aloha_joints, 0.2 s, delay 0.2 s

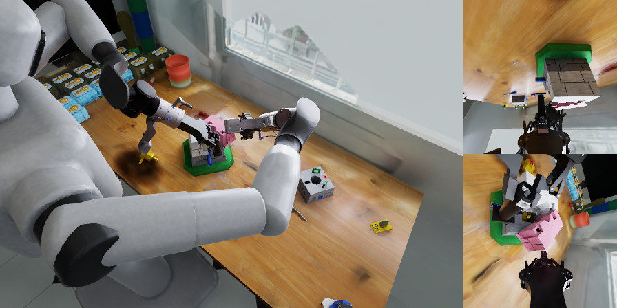R joints 67 26 -73 -50 5 -52 57, 516 -35 105, -6 77 -64, 45 59 67, 0. L joints -100 26 112 -123 52 -4 -56, 385 -54 170, 57 -39 -72, 55 83 -2, 20. Camera 49 -447 735, 45 43 -78, 69 -73 0
[-1.746, 0.460, 1.952, -2.152, 0.904, -0.070, -0.982, 0.28, 1.163, 0.457, -1.278, -0.864, 0.093, -0.904, 1.001, 0.00]

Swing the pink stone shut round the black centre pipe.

[-1.755, 0.506, 1.974, -2.166, 0.934, -0.091, -0.950, 0.00, 1.163, 0.457, -1.278, -0.864, 0.093, -0.904, 1.001, 0.00]
